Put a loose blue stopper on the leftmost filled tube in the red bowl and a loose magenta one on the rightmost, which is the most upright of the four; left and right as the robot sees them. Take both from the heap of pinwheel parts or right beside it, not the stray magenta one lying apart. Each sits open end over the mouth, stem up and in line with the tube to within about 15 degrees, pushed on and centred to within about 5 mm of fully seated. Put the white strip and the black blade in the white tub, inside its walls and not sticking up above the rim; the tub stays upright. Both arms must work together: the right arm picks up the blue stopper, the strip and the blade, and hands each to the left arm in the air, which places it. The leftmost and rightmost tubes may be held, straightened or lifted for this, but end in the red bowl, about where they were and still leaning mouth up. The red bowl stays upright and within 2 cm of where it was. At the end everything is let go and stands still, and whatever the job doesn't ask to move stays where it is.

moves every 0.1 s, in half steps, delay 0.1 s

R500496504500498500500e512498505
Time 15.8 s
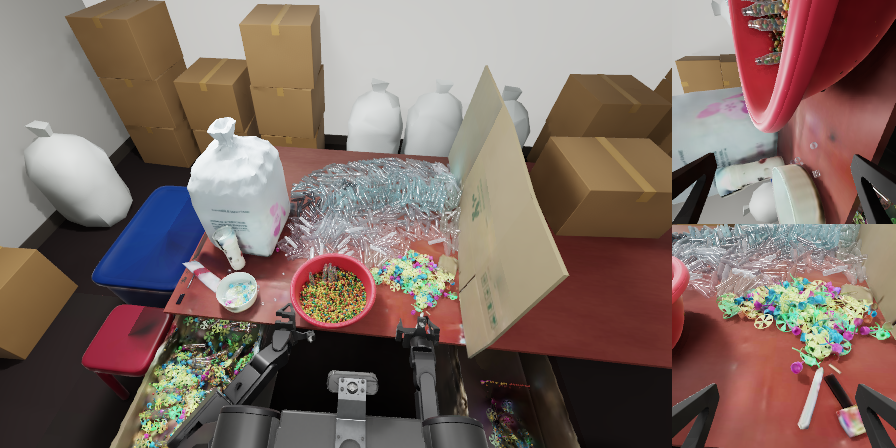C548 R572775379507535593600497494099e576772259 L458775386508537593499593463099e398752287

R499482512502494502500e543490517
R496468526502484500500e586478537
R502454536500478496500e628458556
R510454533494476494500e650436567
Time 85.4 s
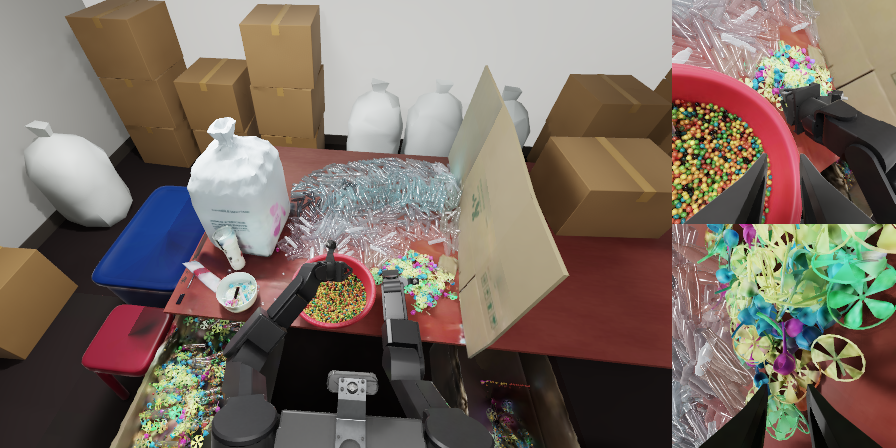C548 R559792434515574565509565424028e559749330 L513742412569558544572449454023e426737340

R498498504
R498498504e508494507
R496498502
R504496502
hold
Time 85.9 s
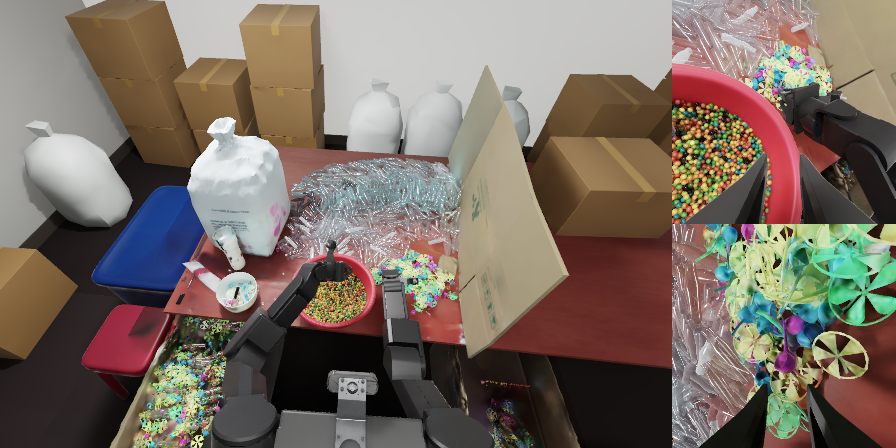C548 R559792435514574565508565424028e559749331 L513742412569558544572449454023e426737340

hold
hold
hold
hold
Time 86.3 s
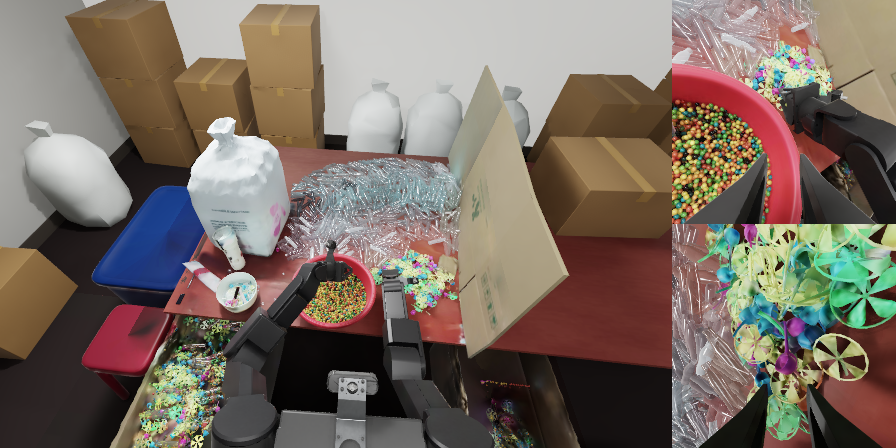C548 R559791435515574565509565424028e560749331 L513742412569558544572449454023e426737340

hold
R504504506
R507510510
R509518511
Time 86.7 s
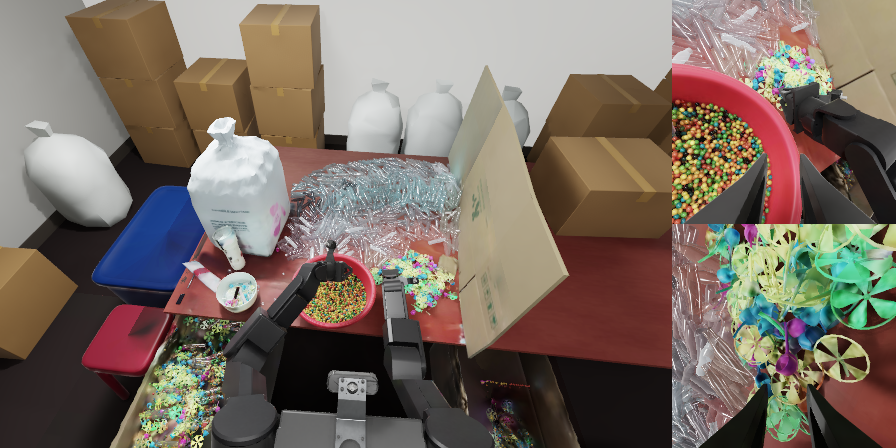C548 R559792435515574566509565425028e560748331 L513742412569558544572449454023e426737340

R507524510
R504524504
R502522502
R502518504
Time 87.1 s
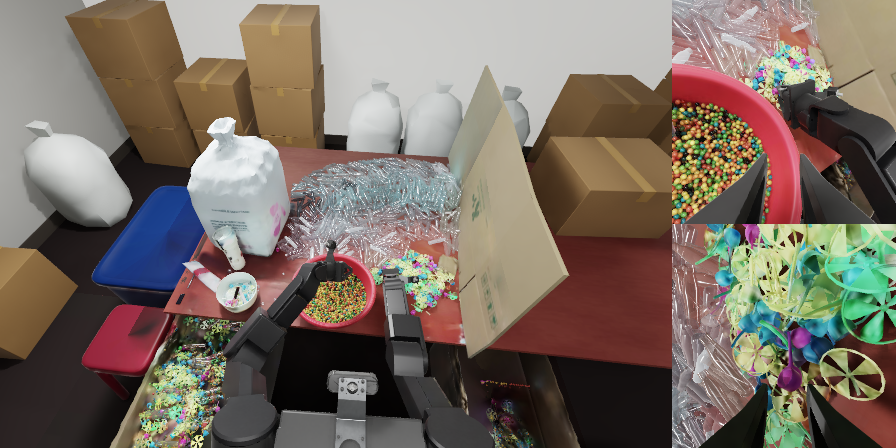C548 R560794438515574566510565425028e561745334 L513742412569558544572449454023e426737340

R502516506e515482515
R504514506e517480515
R510516505
R504516504
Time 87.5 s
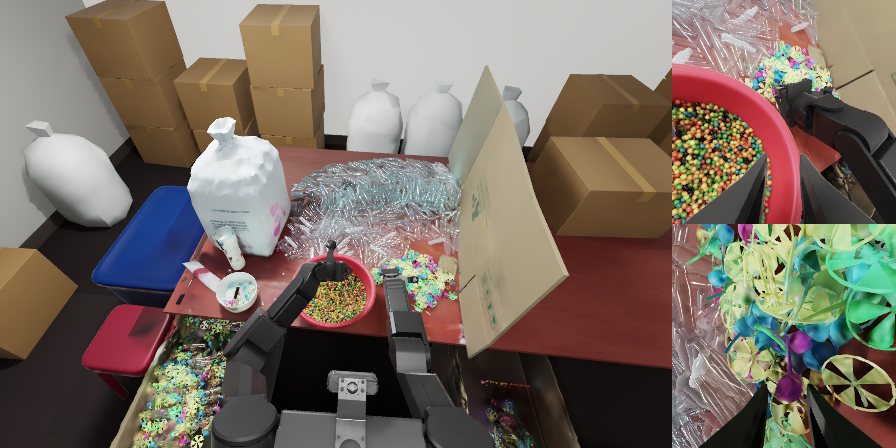C548 R561796440514574566508565425028e564743336 L513742412569558544572449454023e426737340

R498516502
R498512498496500500495
R498508496496500500495
R498506496498500500493
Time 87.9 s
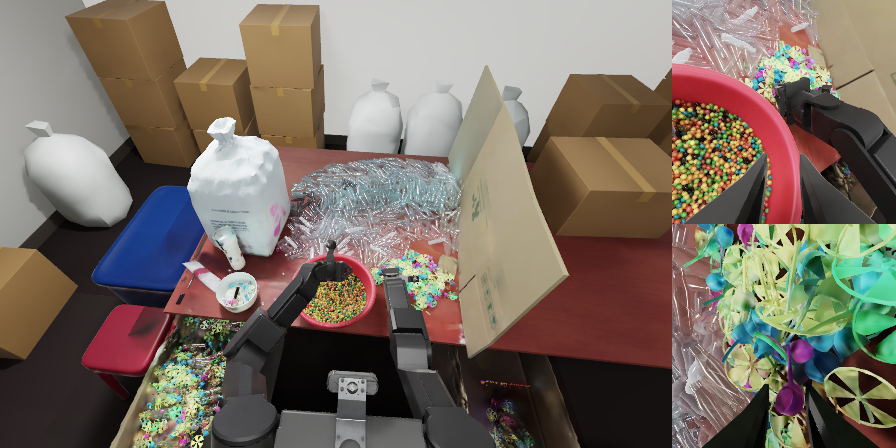C548 R561797441515574565509565424024e564740338 L513742412569558544572449454023e426737340

R498504498500500500493
R498504498500500502493
R498506496498500502493
R498504498498500500494
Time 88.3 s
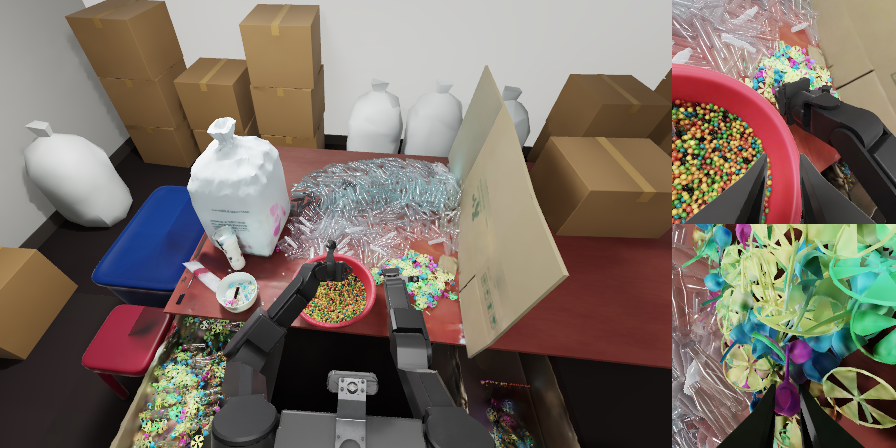C548 R561797440515574565509565424016e564740338 L513742412569558544572449454023e426737340

R498504498500500500495
R498504498500500500495
R498504496498500500507
R498504498
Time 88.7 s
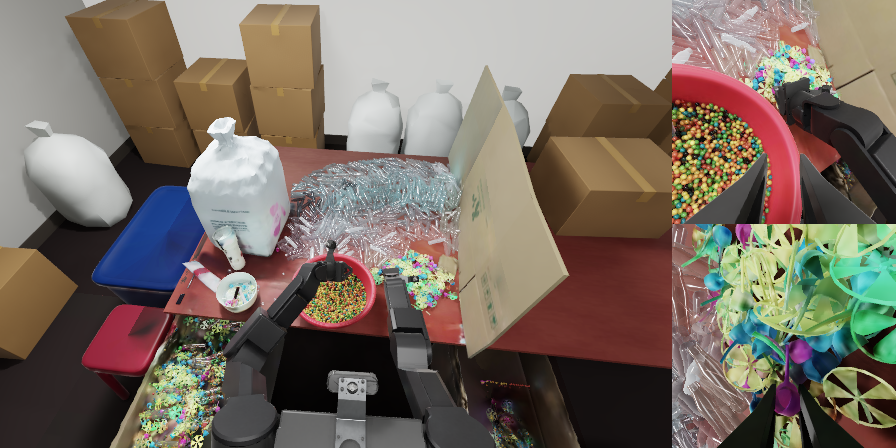C548 R561797440515575565509564424015e564740338 L513742412569558544572449454023e426737340

R498504498
R498504498
R498504498
R498504498
R498504498
R498504496
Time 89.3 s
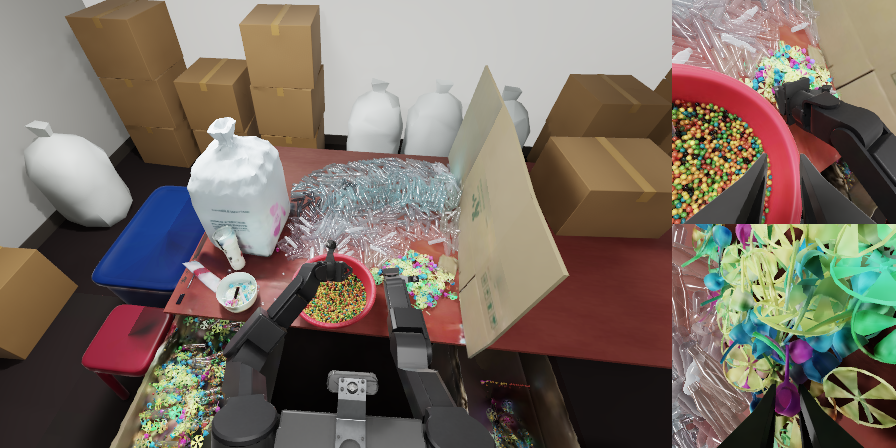C548 R561797440515575565509564424015e564740338 L513742412569558544572449454023e426737340

R498504496
hold
R496496500
R494492498
R492480495
R487468491
R483450487510494499500
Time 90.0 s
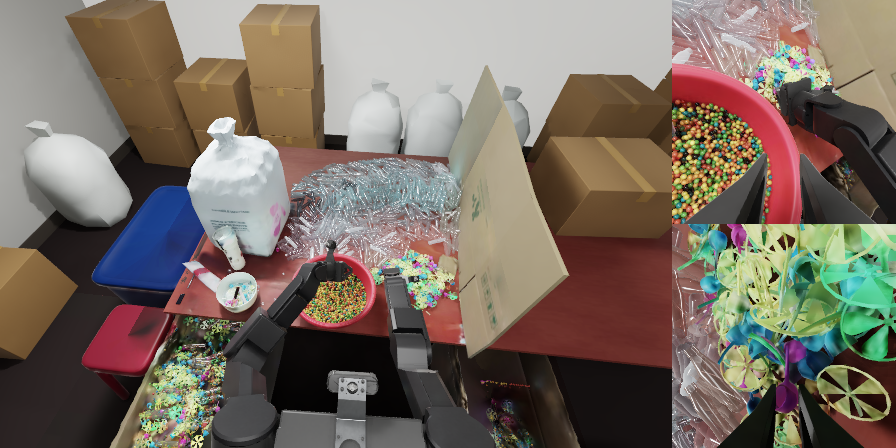C548 R562797439516577562508562422015e564741337 L513742412569558544572449454023e426737340

R481432485514490495500
R487426489521480489500
R492424495525470484500e544532459
R507430490527468478500e564526460
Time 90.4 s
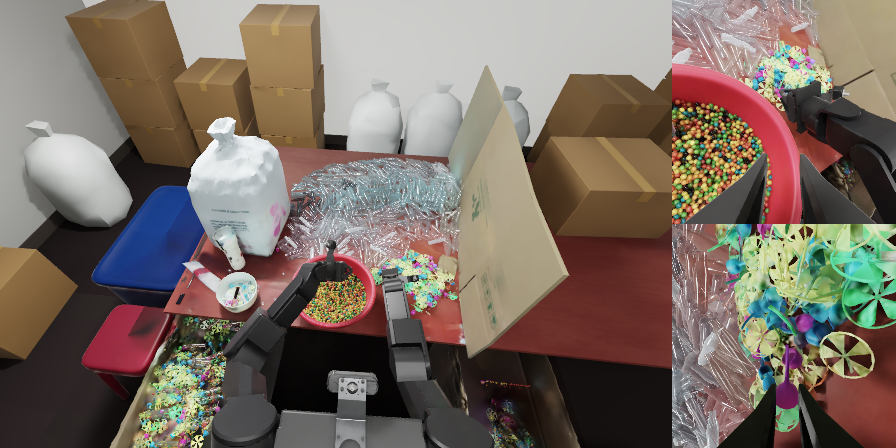C548 R557788435511573568519566427015e565749330 L513742412569558544572449454023e426737340

R525438484525470476500
R513442481523470479500
R499440482523468479500
R499438484525468478500
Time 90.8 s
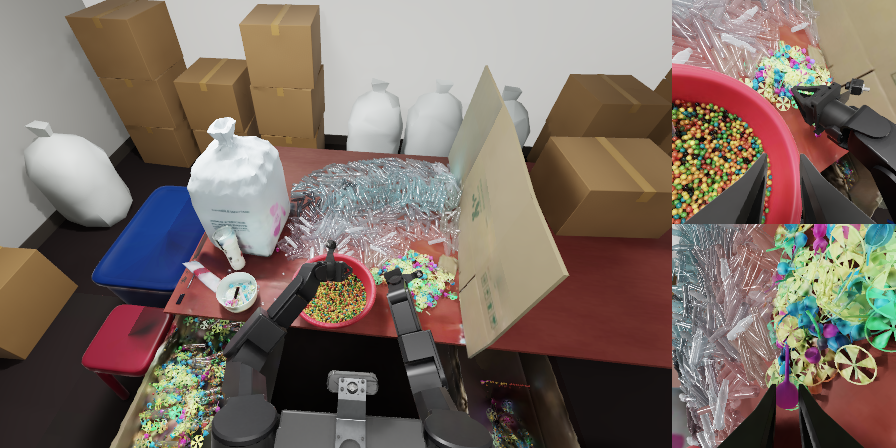C548 R559779432504562578542570443015e577752323 L513742412569558544572449454023e426737340

R503442482525468478500
R499450478521468479500
R493454476521466479500
R487454479521466481500
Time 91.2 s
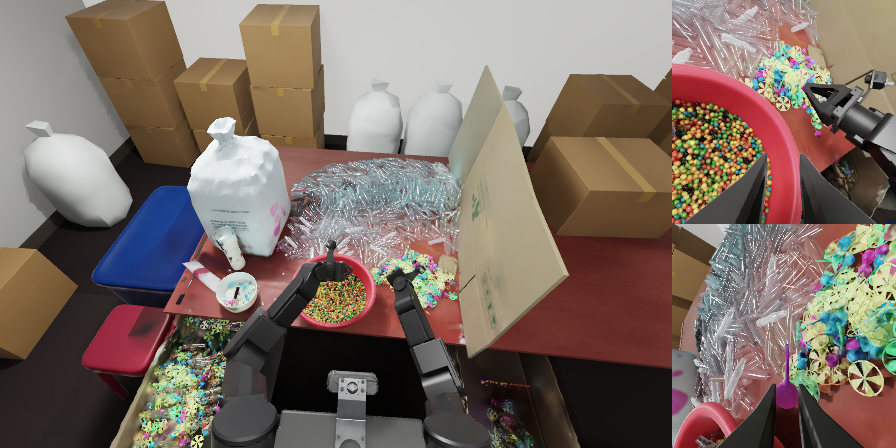C548 R559769429493550586562570465015e588752318 L513742412569558544572449454023e426737340

R487458477521468479500
R483464477521468479500
R476468475519468481500
R475472478517468479500
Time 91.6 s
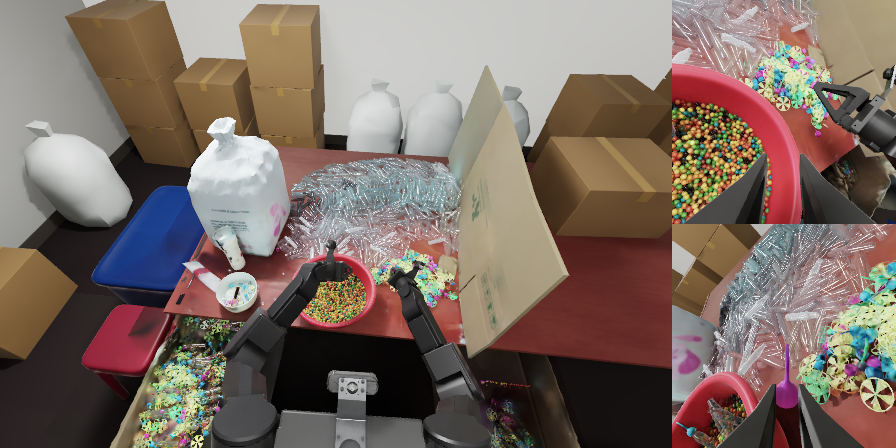C548 R556762427479540589576564490015e598749315 L513742412569558544572449454023e426737340

R473474478519468479500
R469474480519468479500
R467472482519468481500
R463472484519466481500
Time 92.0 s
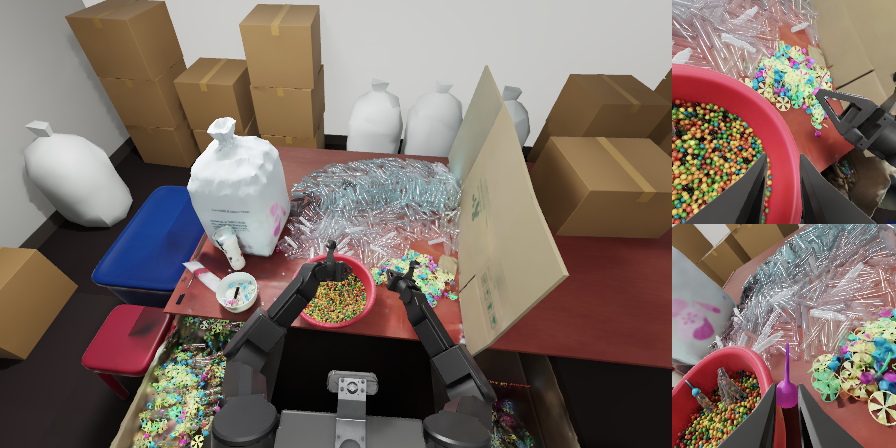C548 R551759423464533587584553514015e604745314 L513742412569558544572449454023e426737340

R465466490521468479500
R466468494521470479500
R466476494521470479500
R461484492519468479500
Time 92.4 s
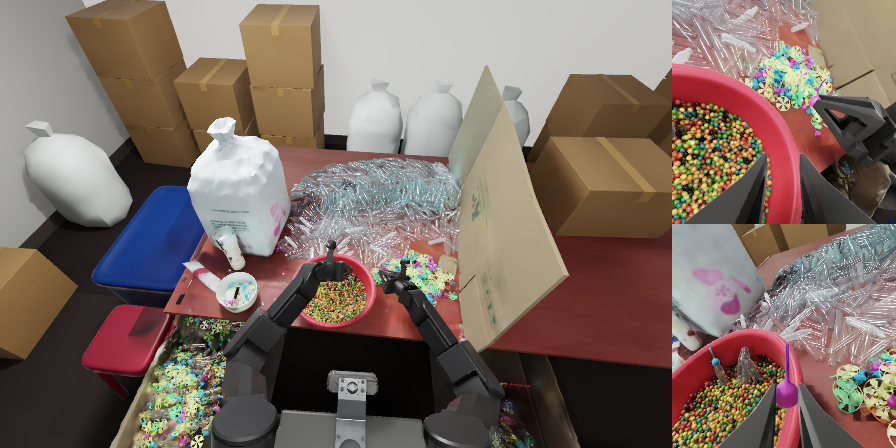C548 R542755420448527581583538540015e608741315 L513742412569558544572449454023e426737340

R464486494519470479500
R466484498519472479500
R462484496519470481500
R462484496519470481500
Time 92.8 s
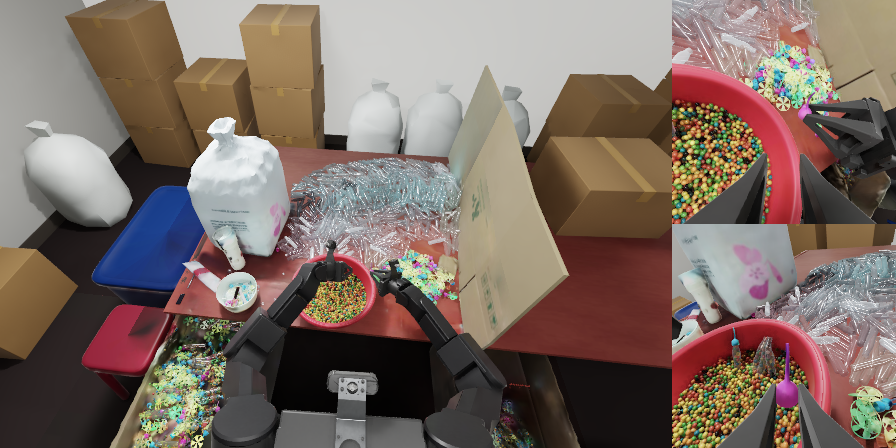C548 R533753418434525571575521562015e608736320 L513742412569558544572449454023e426737340

R462486496519470479500
R460486495517472481500
R464484496515476485500
R464486496513480489500
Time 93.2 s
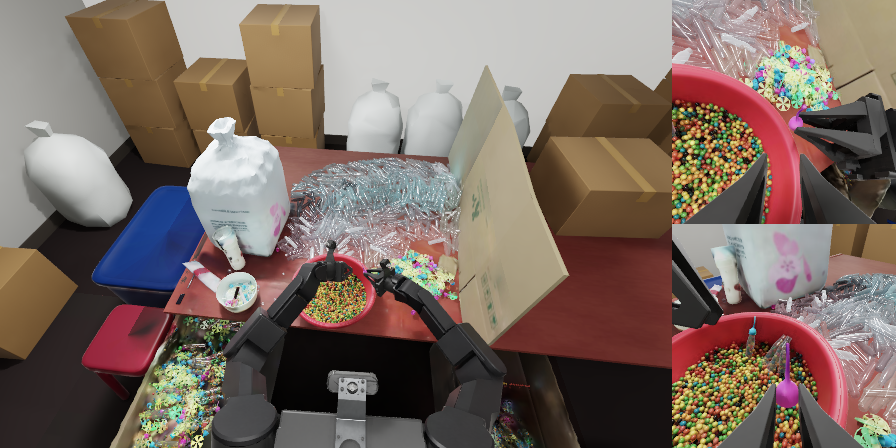C548 R527752416425527560563504577015e608731325 L513742412569558544572449454023e426737340

R470488498508488494500
R470488496506488496500
R472488494508486494500
R470486498508486494500
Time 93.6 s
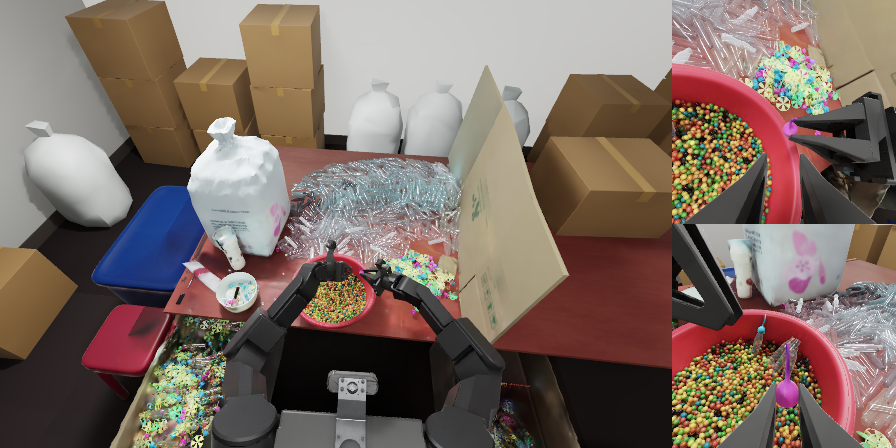C548 R524752416421529555556497583015e607728328 L513742412569558544572449454023e426737340

R470484496508486496500
R470486498510488493500
R470488496508488494500
R474486496506490498500
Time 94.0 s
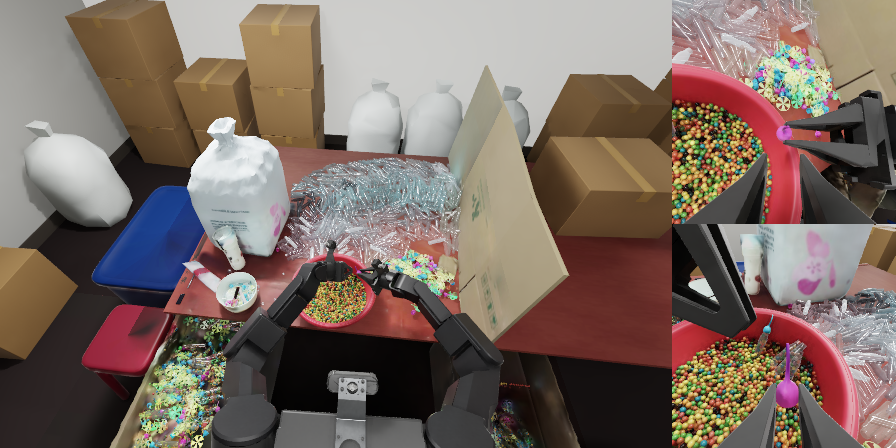C548 R521751416419530550550491586015e606726331 L513742412569558544572449454023e426737340

R482486497504494500500
R486490497
R486490497
R486490497
R486490497
R488490497
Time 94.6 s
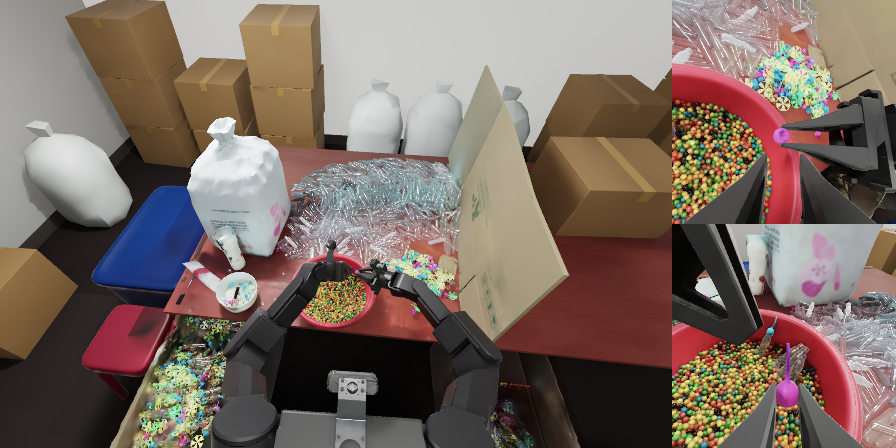C548 R520750415418530549548490587015e605725332 L513742412569558544572449454023e426737340

R490492497
R494496498
R496498498
R496498498
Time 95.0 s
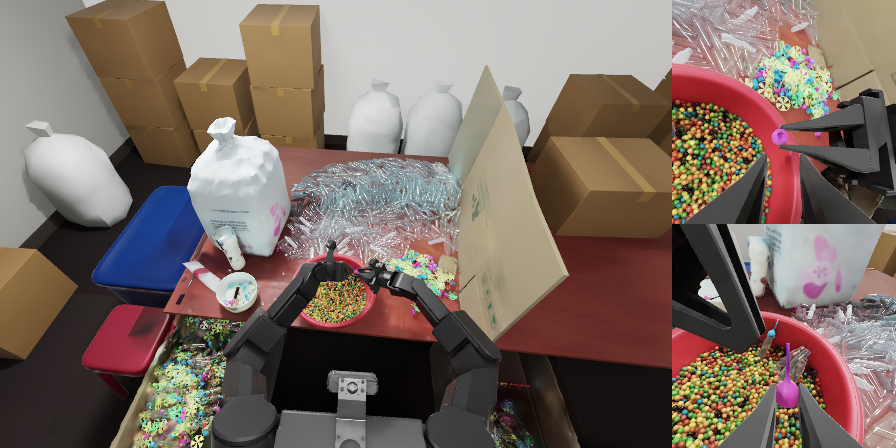C548 R519750415418530549548489587015e605725332 L513742412569558544572449454023e426737340

hold
hold
L502504504500502506500
L507508510501502512500
L509510517501502518500
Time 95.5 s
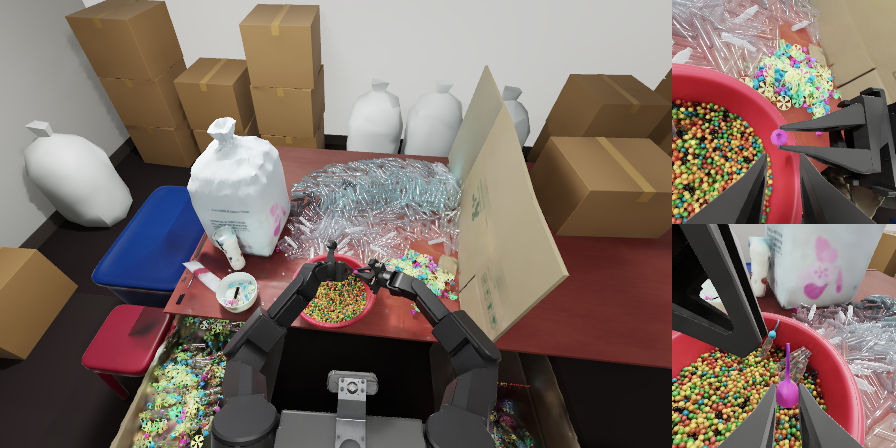C548 R519750415418530548547489587015e605725332 L513742412568559544573451453023e426736341

L511514519499502518500
L513516515497500514500
L519516509496500506496
L526514504
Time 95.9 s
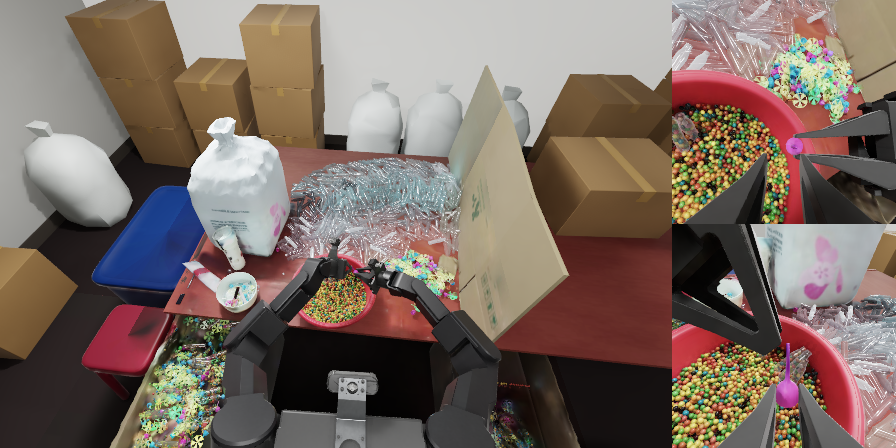C548 R518750415418530548547489587015e605725332 L512744416561566544578460453023e427732344

L522514503498502500500
L520512505
L520512507
L520510505
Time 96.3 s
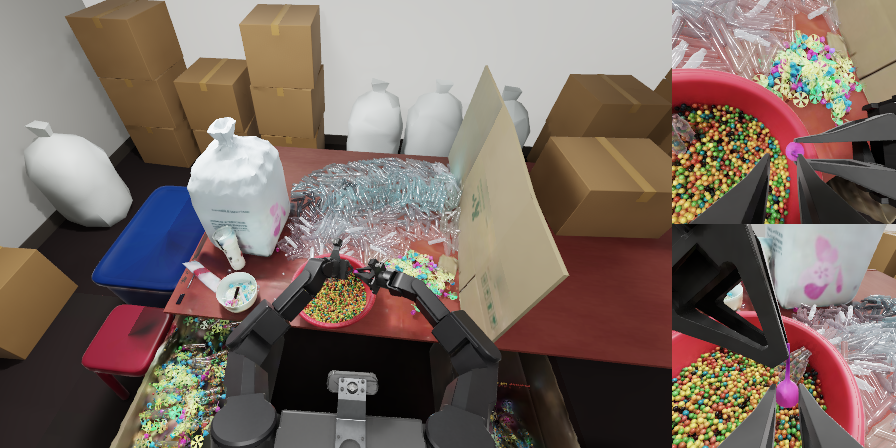C548 R518750415418530548547489587015e605725332 L514746417561567544578460452020e429732345

L518506501
L514504499
L514502499
L514502499
L514502499
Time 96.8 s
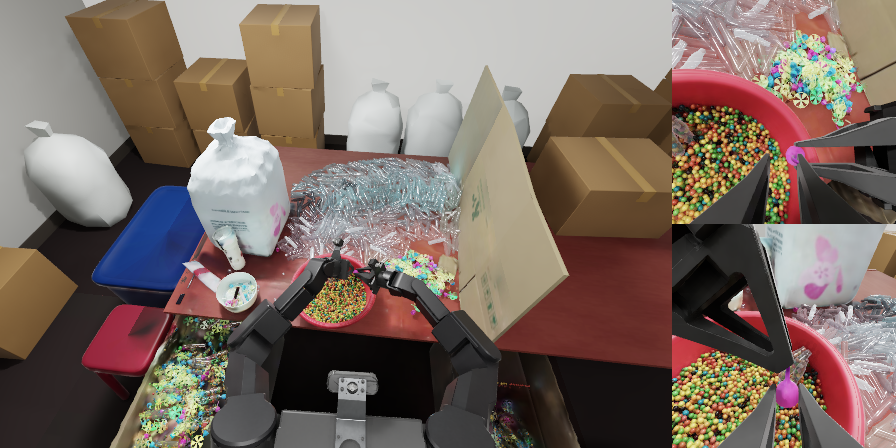C548 R518750415418530548547489587015e605725332 L515746417560567543578460453020e430732345

L512502499
L506500502
hold
hold
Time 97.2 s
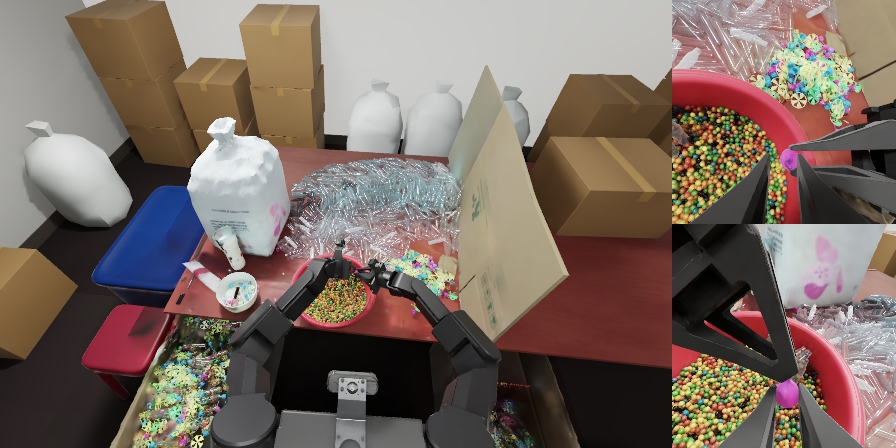C548 R518750415418530548547489587015e605725332 L516747417561567543578459453020e431732346

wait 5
L504500496
L506498494
L506498494500500500481
L506498494500500500481
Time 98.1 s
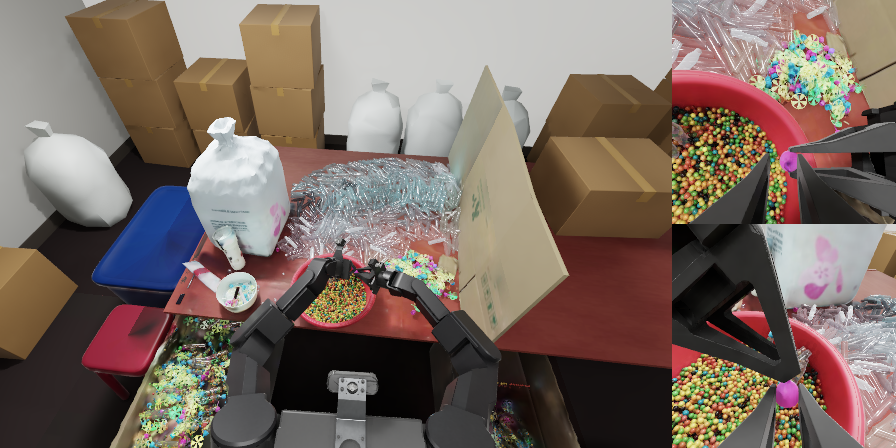C548 R518750415418530548547489587015e605725332 L516747417560567543578460453013e431732346

L504496494500502500493
L502498496
hold
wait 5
R502500500500500500517
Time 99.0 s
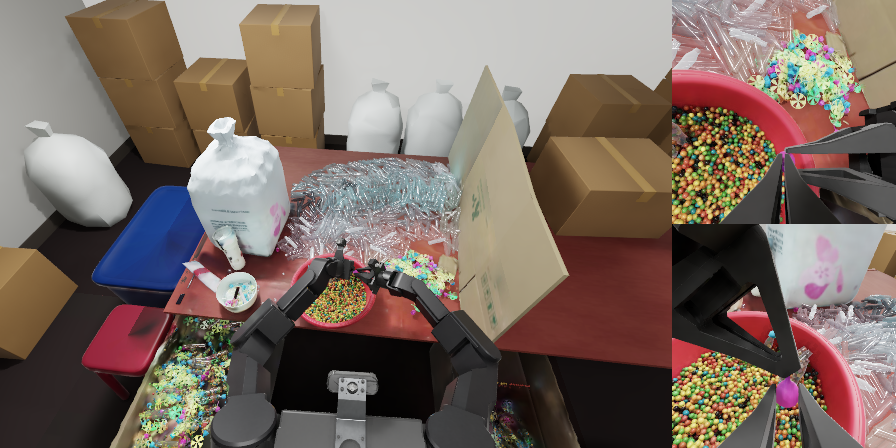C548 R518750415418530548547489587015e604725332 L517746417560567543578460453001e431732346

R502500500500500500517
R502500500500502500512
hold
hold
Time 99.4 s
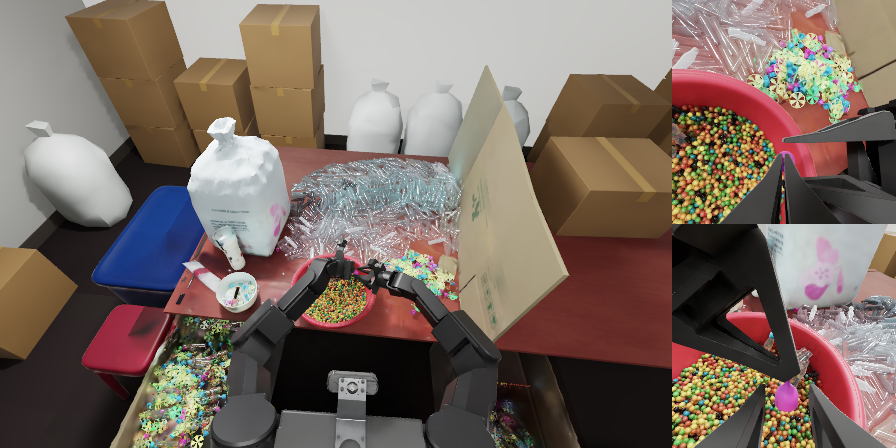C548 R518749415417529548547489588031e604725332 L517746416560567543578460453001e431732346

R504504500
R502504500
R517498491
R531492482
R543490479512504493500 L479498509506502506499
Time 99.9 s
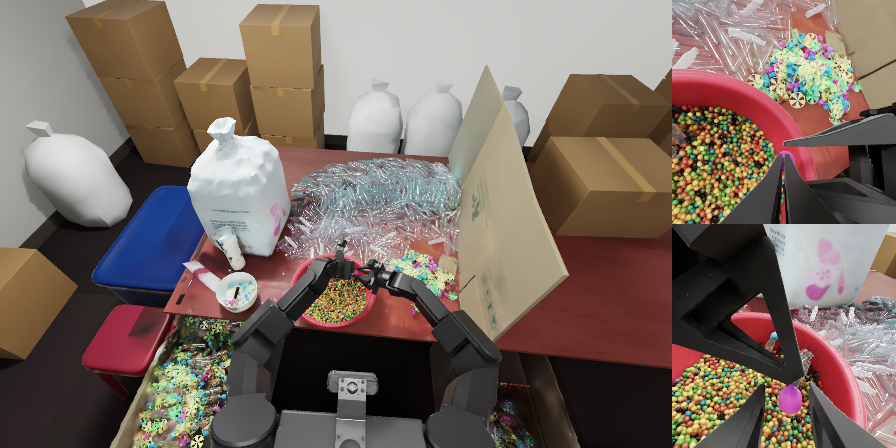C548 R518748414417529548546488588031e605725332 L517746416560567543578460453001e431732346

R547500481521508487500 L459494519511506511499
R521512481525506482500 L434508538515508519499
R497514488527506482500 L421522553518506525499
R487508491517504489500 L437534544509500521499
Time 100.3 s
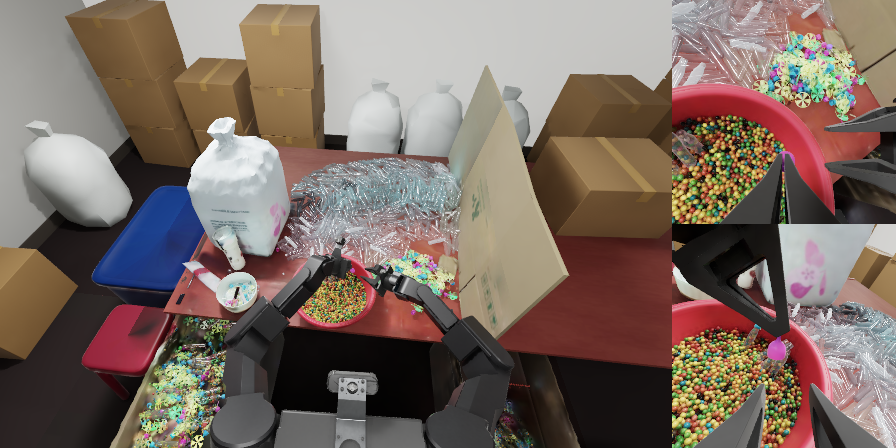C548 R525747413424529557549469581031e611725327 L513745419560567544576470442001e427729347

R485516489515502489500 L441544542507502520499
R486522493523504485500 L441544546513506523499
R485524491515504489500 L439538544509500519499
R479522487515502489500 L431540544507500520499
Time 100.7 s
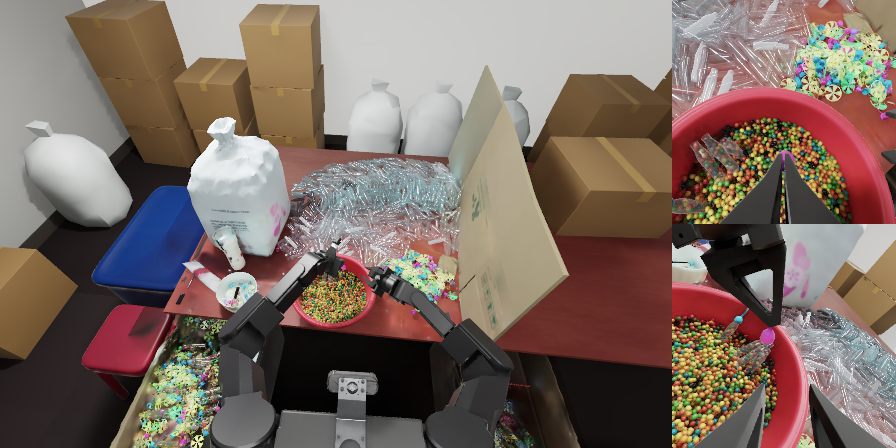C548 R525747414429526566549452573031e611726326 L505750425554570547575485435001e424724348

R478518493523504485500 L433544546513506523499
R475518490515502491500 L439538542509500519499
R473522488513500491500 L441540542507498518499
R479520491517502487500 L452538539509502517499
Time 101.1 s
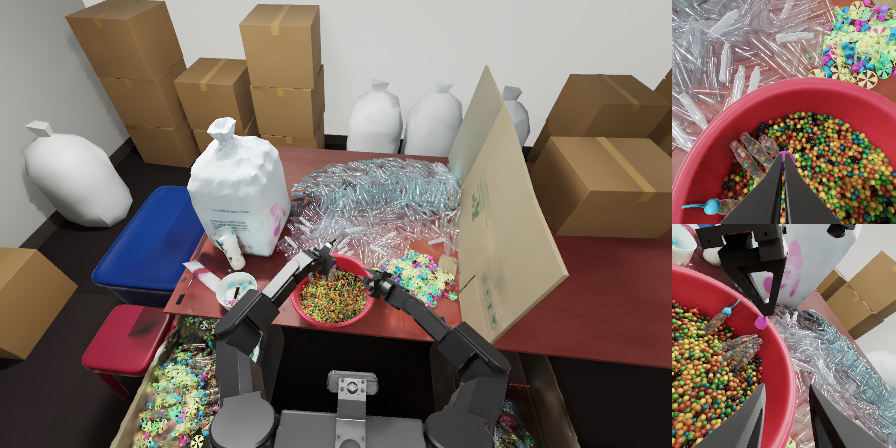C548 R524749415435523572547437562031e609728326 L497756432550571550572499431001e422721349

R479518491515502491500 L454538537505500516499
R477518489510500495500 L466528526503500512499
R479520489508500494500 L483526519502498508499
R482518493511502491500 L497522516
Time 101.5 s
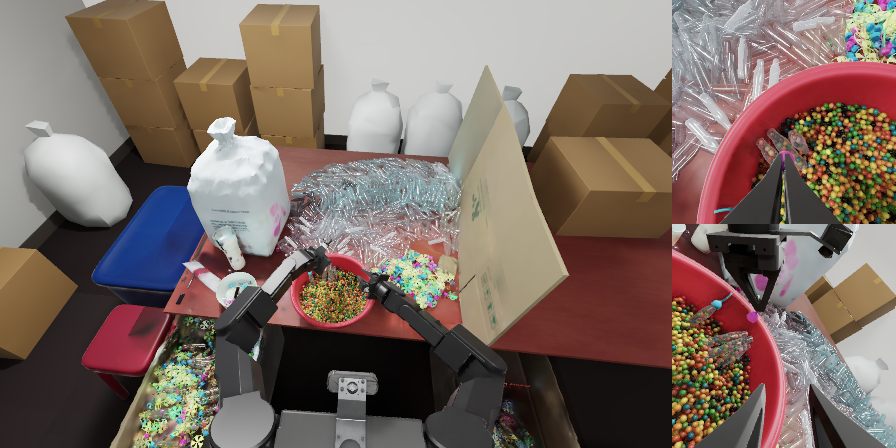C548 R522750415438518576544427553031e608730326 L491761437545572552570507429001e423718350

R482518493511502491500 L509522511
R481520491508502494500 L515518509
R483522491506502494500 L513516509
R488518493 L505512510
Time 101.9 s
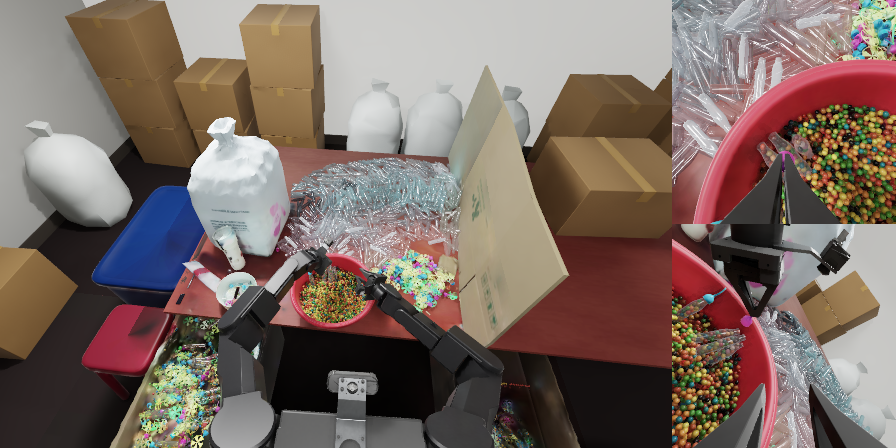C548 R521750416441515580541420544031e606731326 L493764439545572553570508429001e425718351

R484520495511502491500 L500508506
R482522497521504487500 L500504504
R482532495513504489500 L500504504
R490534493502502494500 L500504504
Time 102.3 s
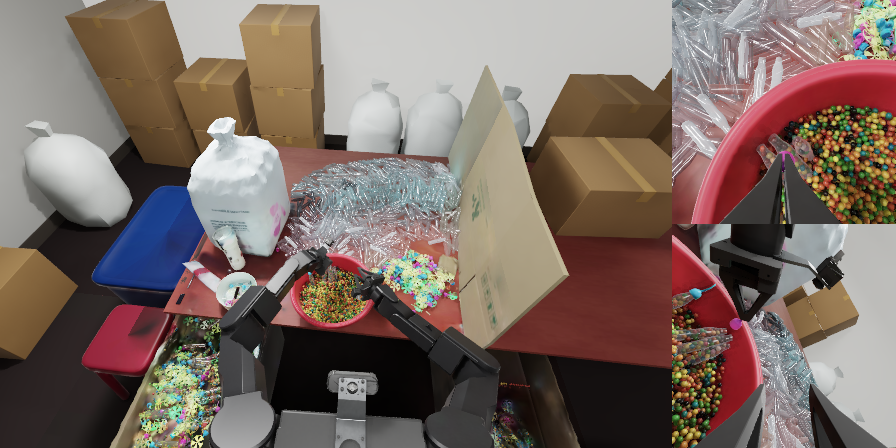C548 R519750416444508583536413533031e604733327 L493765439544572553571508430001e426718352

R498524496 L500504504
R498516498
R500516498
R500516498
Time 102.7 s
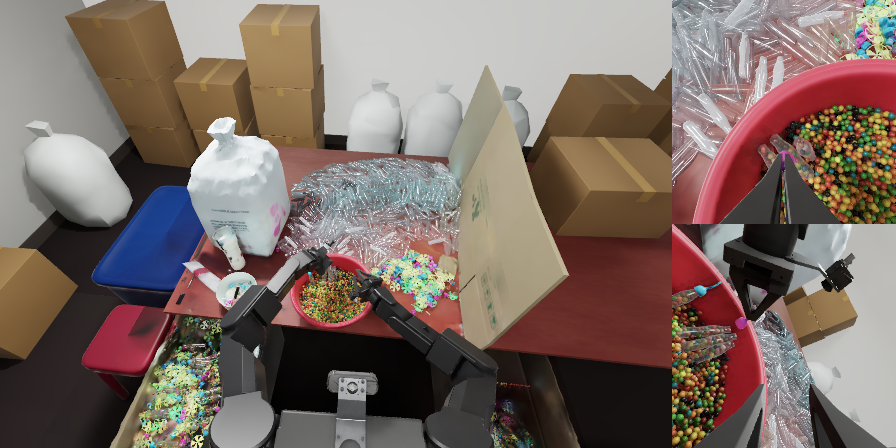C548 R518751415445508583535412532031e603734327 L493765440544573553571508430001e427718352

R498514498
R496510498
R496506498
hold
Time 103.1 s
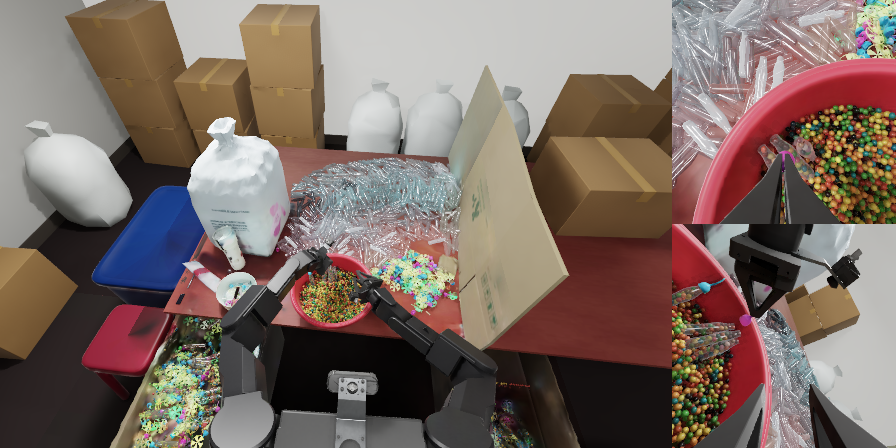C548 R518753415445509583535412533031e603734327 L493765440544573553571509430001e427718352

hold
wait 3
L506500502498500496499
L512502501498500494499
L520504503497500488499
